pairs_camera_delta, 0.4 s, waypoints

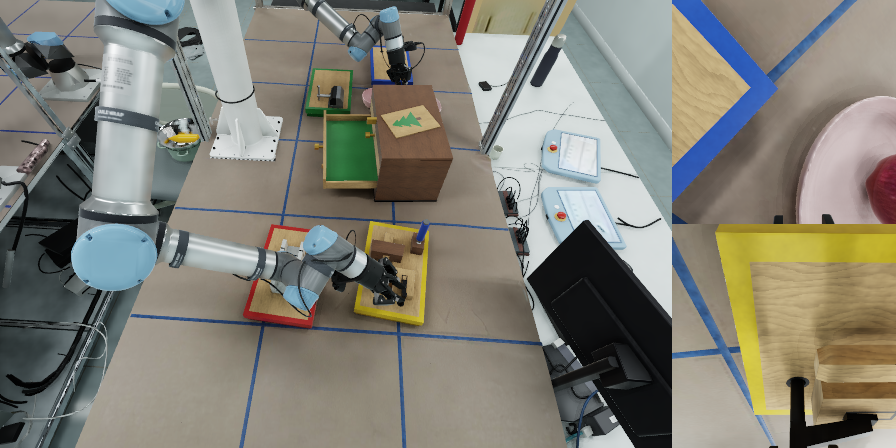R 178 191 957, 72 50 48, 19 -81 56, 37. L 307 -628 1595, 29 79 54, 61 28 -74, 30. Camera 1006, 1 -57 -82

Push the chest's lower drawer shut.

R: position x=-7 y=-4 z=-4 rotation rx=+0.0 ry=+0.0 rz=+0.1 grip=+3 | L: position x=+0 y=+0 z=+0
